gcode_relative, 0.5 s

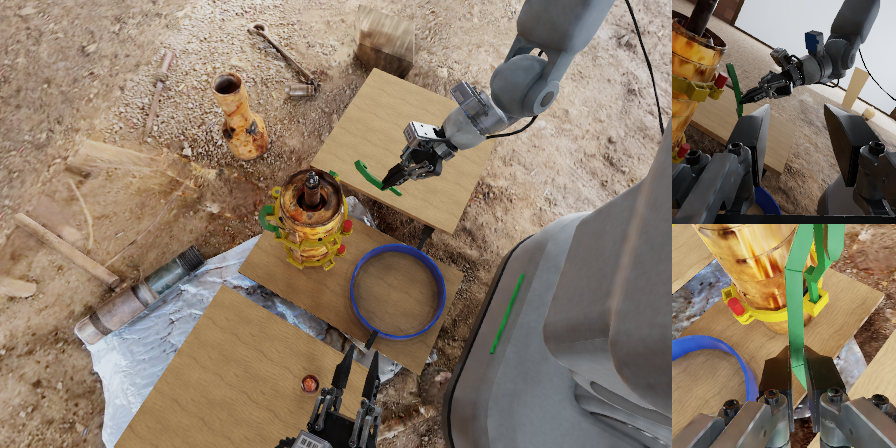R 342 -124 234, 48 57 -66, 69 -72 -12, 9. L 234 200 371, 21 -98 6, -86 -15 50, 36. Camera 255 238 917, 18 -32 -93, -87 -49 0

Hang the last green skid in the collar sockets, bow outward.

T1 G91 G1 X-27.8 Y129.5 Z19.9 A12.6 B-21.1 C7.8 S0.0
